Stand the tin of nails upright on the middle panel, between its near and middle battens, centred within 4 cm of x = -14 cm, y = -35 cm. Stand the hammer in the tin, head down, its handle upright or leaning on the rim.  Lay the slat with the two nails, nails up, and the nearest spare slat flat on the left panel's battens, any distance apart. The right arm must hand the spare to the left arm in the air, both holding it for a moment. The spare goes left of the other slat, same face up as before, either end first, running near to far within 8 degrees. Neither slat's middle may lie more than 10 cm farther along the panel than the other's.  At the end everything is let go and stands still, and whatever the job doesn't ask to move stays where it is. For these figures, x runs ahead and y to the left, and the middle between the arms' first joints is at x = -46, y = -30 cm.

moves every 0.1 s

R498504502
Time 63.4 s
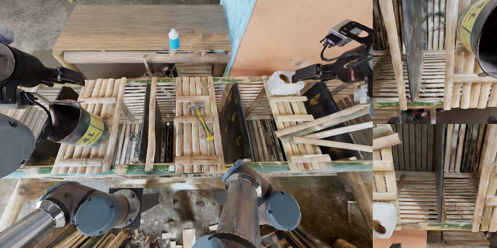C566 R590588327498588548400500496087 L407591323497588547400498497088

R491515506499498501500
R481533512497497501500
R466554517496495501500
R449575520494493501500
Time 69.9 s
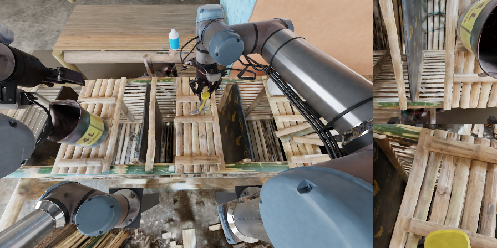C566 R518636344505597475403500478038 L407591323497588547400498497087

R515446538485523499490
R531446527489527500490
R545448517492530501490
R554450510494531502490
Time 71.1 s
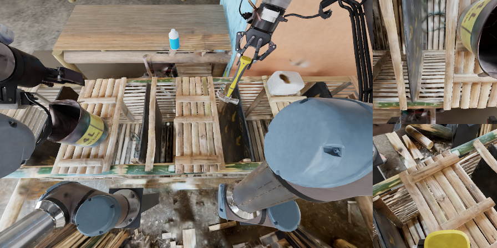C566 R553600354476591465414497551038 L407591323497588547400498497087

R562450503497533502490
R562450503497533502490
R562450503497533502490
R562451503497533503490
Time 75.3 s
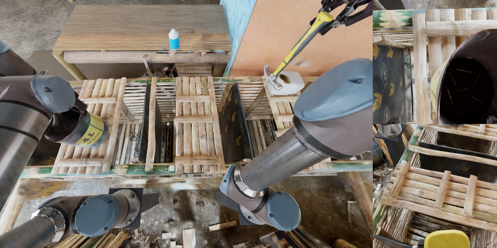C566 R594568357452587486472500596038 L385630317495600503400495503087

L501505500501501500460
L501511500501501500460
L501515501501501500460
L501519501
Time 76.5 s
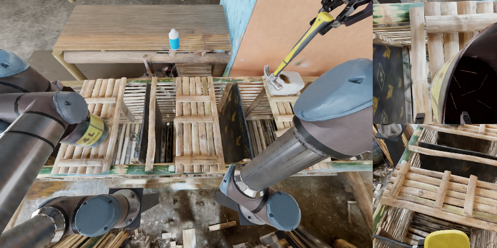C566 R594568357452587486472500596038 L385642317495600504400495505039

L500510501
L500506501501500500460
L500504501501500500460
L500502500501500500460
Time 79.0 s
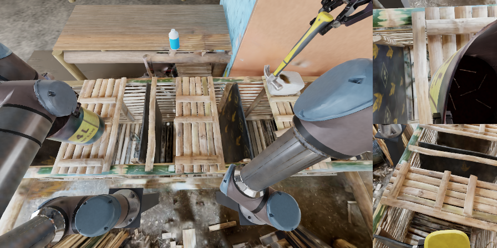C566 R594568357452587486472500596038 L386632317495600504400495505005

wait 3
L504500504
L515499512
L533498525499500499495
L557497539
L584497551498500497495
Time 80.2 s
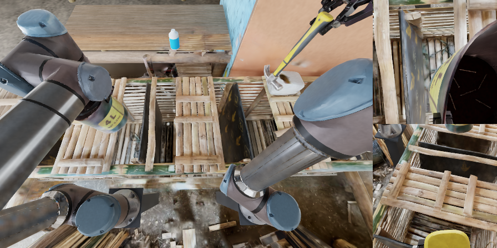C566 R594568357452587486472500596038 L417630335497600502400497505005

L614501527497500499495
L638502520496500499495
L603502511
L629504502497500500495
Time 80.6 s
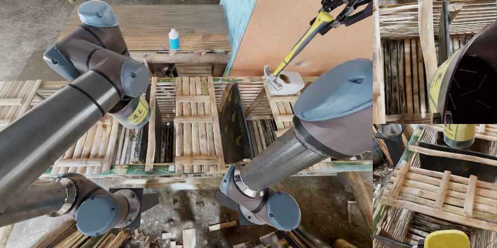C566 R594568357452587486472500596038 L447630342498600500400498505005

L651506489496500501495
L626506487497500501495
L643508473496500502495
L604507476497500502495
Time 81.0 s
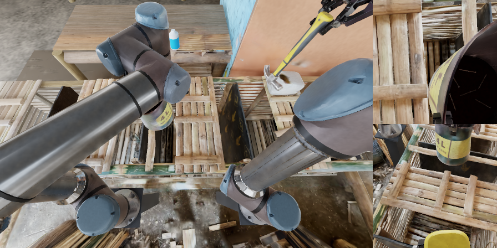C566 R594568357452587486472500596038 L479632340498600497400498505005

L619508462497500502495
L627510449497500502495
L603509456
L606510446498500502495
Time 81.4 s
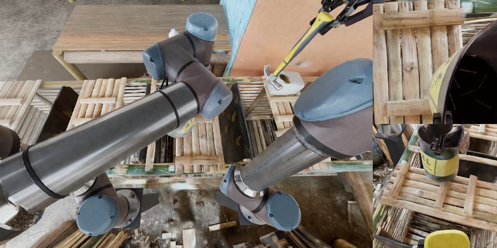C566 R594568357452587486472500596038 L504633332496600496400497505005

L597510443498500503495
L588510443498500503495
L570509451
L547507465
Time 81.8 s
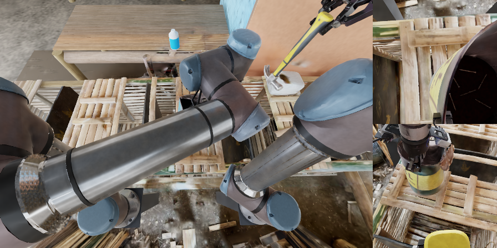C566 R594568357452587486472500596038 L529635318494600494400495505005

L527505478
L514503488
L506502494
L503501497
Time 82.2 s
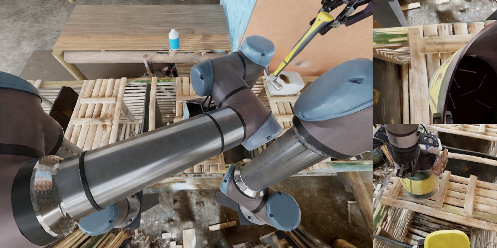C566 R594568357452587486472500596038 L534636314494600494400494505005

L501501498
hold
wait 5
L499506501
L499512501
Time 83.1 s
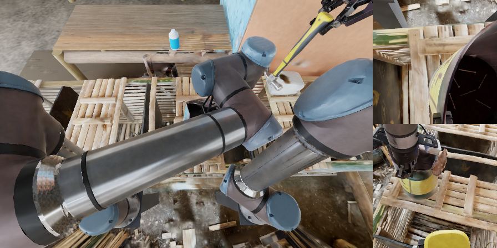C566 R594568357452587486472500596038 L534637314494600493400494505005

L500515501
L499519500
L499521500
L499520500
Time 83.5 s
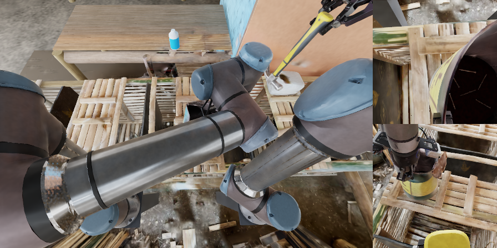C566 R594568357452587486472500596038 L534640314494600493400494505005

L499519500
L499518500
L499515500
L499512500
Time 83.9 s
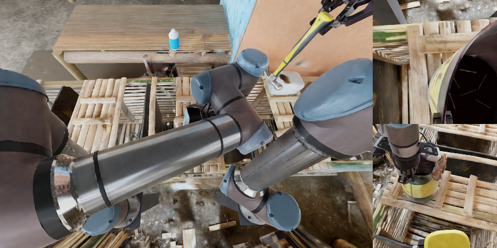C566 R594568357452587486472500596038 L534644314494600493400494505005

L500508500500500500539
L500505500500500500539
L500503500500500500539
L500502500500500500539
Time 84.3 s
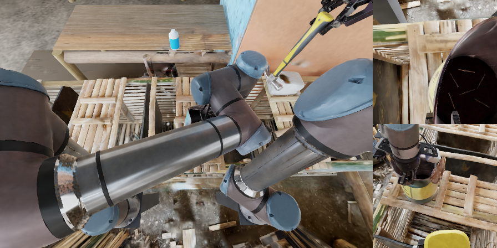C566 R594568357452587486472500596038 L534646314494600494400494505027

L499491500500500500524
L499479500500500500508
L495460504
L491442509
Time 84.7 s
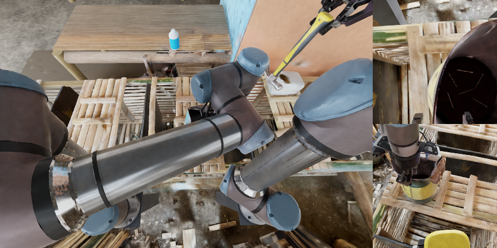C566 R594568357452587486472500596038 L534642314494600493400494505044

L478437520501499499500
L467438530502498498500
L457442539503497498507
L451445545503497498507
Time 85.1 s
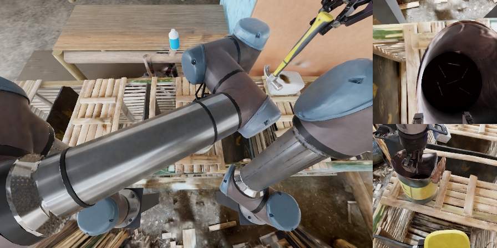C566 R594568357452587486472500596038 L528629319494600494400495504044

L448447548503497498510
L446448549503497497510
L446448549503497497507
L445448549503497497506
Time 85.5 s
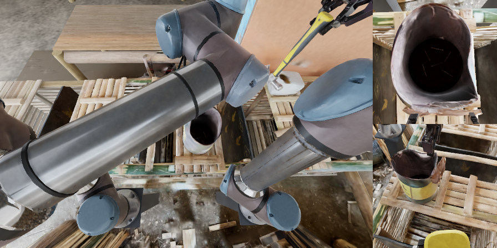C566 R594568357452587486472500596038 L516617330496600496400497501053

L445449549503497497507
L445449549503497497506
L451455543503498498505
L458461537502498498505
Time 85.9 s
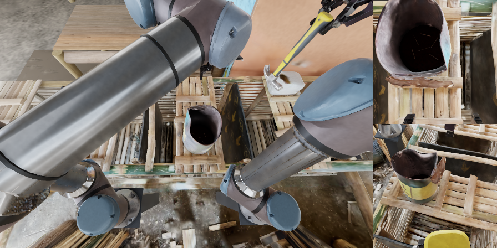C566 R594568357452587486472500596038 L502604343499600499400499499060

L471473526
L481483516
L490491509
L495495504
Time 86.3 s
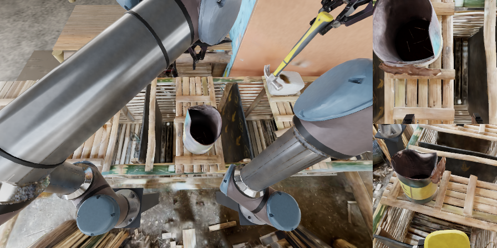C566 R594568357452587486472500596038 L496599348500600500400500498061

L497497502
L499498501
hold
hold
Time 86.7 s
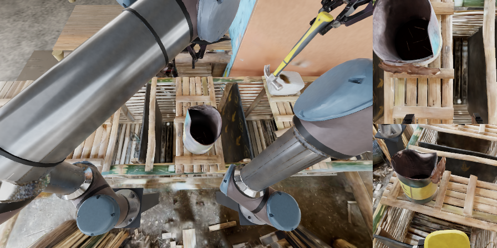C566 R594568357452587486472500596038 L496598348500600500400500498061

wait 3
L499505502
L495519508
L489539516
L480565525500499500500
